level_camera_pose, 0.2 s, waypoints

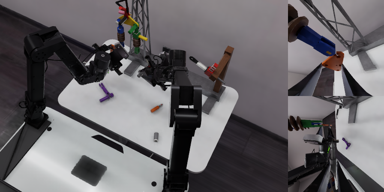R -6 1027 827, -73 51 45, 43 86 -27, 14. L -129 1073 993, 27 25 93, 61 70 -37, 49. Camera 1233, 0 82 57, 100 0 0
R499757457427551545543586473014 L468768498527525593561570463049

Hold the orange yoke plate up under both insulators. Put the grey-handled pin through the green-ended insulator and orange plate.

R499757457426550544543586473000 L468767498528524593561570463008
